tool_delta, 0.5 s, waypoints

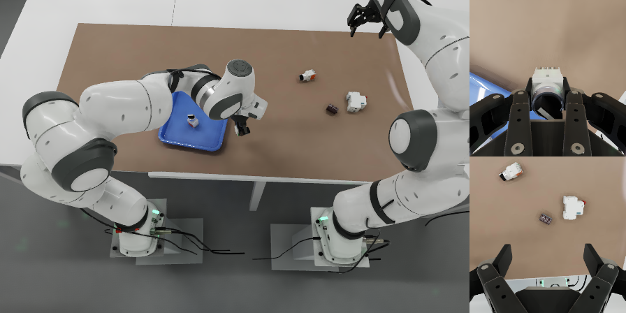R 431 677 717, 2 100 -1, 99 -2 -11, 88. L 21 934 509, 2 100 -1, 34 -2 -94, 33. Camera 1022, 0 92 39, 100 0 0

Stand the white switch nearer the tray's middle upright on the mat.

L635579519502498498468
